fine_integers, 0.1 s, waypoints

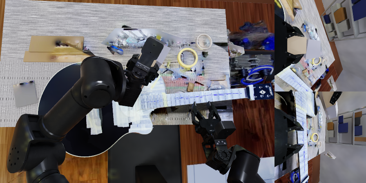R 335 -136 131, 88 2 -47, 2 -100 0, 53. L 482 101 217, 56 -31 -77, -47 -88 1, 61. Camera 292 194 869, 13 -9 -99, 0 -100 9
33477,-13581,13136,-26805,-269,-16127,5267,48192,10149,21695,27207,-6819,9793,6103

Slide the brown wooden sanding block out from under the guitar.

31045,-13691,11890,-26498,110,-16906,5219,48247,10223,21721,27252,-6761,9810,3993
